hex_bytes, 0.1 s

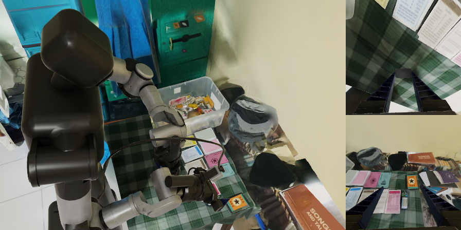R 185 1005 462, 75 56 34, 41 1 -91, 103. L -29 1088 566, -3 100 1, 81 3 -59, 47. Camera 1123, 0 78 63, 100 0 0

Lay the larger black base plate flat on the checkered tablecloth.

8008008008008008000007E980A81D8067FB7F89D1
